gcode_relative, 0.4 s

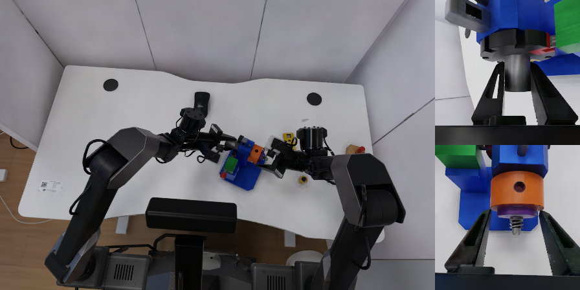R 355 -165 98, 27 68 -68, 94 -35 2, 55. L 395 -59 93, 22 -85 -49, -65 25 -72, 26. Camera 40 -35 947, 37 2 -93, 9 -100 1

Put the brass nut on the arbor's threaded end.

T1 G91 G1 X-8.2 Y-18.9 Z11.5 A-2.9 B-0.2 C1.5 S55.9
T2 G91 G1 X0.0 Y0.0 Z0.0 A0.0 B0.0 C0.0 S13.7
